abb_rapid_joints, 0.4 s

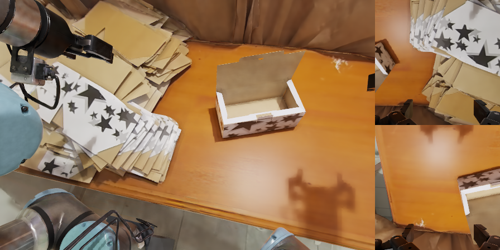R joints 60 -118 118 -116 -76 -31, 444 -307 361, 49 1 -87, -7 100 -3, 88. L joints 72 -126 112 -103 -81 -16, 379 335 429, 48 0 -88, 0 100 0, 88. Camera 75 13 772, 44 19 -88, 22 -97 -10
T_ROB_R: MoveAbsJ [60.2,-117.6,118.1,-116.3,-75.7,-30.9], vmax, fine, tool0;
T_ROB_R: g_MoveTo 87.6;
T_ROB_L: MoveAbsJ [71.5,-125.8,111.5,-103.3,-81.4,-16.4], vmax, fine, tool0;
T_ROB_L: g_MoveTo 87.6;

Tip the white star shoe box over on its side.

T_ROB_R: MoveAbsJ [83.5,-104.7,129.5,-149.5,-82.4,-16.7], vmax, fine, tool0;
